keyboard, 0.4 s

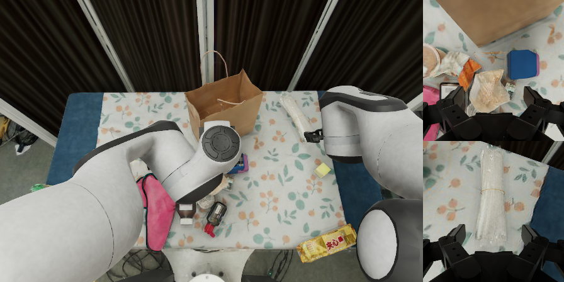R 348 804 379, -19 87 46, 92 0 39, 79. L 0 742 238, -2 98 19, 100 1 4, 85. Camera 887, -2 92 39, 100 2 0

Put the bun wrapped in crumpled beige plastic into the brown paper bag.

R> x1 L> a1 f4 w1 i1
